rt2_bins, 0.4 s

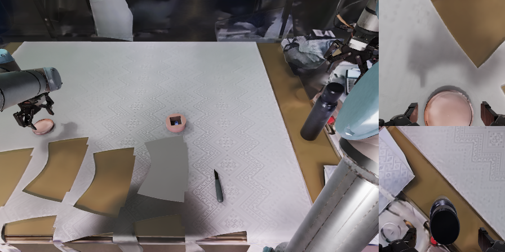R 629 -501 293, 0 0 -100, 70 72 0, 87. L 649 622 48, 0 0 -100, -92 40 0, 88. Camera 3 -4 760, 66 1 -75, 1 -100 0

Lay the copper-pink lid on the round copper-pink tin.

0 128 128 128 128 128 128 1 128 127 123 128 128 128 0
